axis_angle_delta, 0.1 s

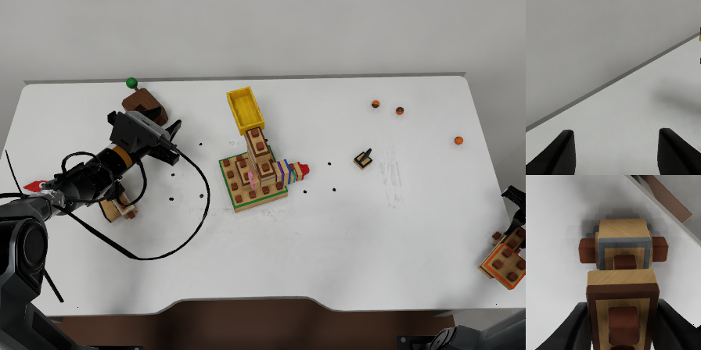R 228 -505 75, -15 18 -97, -75 -66 -1, 31. L 471 202 163, 80 -51 -31, -57 -81 -14, 45. Camera -1 4 850, 44 0 -90, -2 -100 -1

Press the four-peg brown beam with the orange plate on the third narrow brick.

right position: -0.2 -0.3 -0.4; rotation: -0.21 0.71 0.67 0.6; gripper: 0.0
left rotation: -0.99 0.16 0.03 0.1; gripper: 4.6
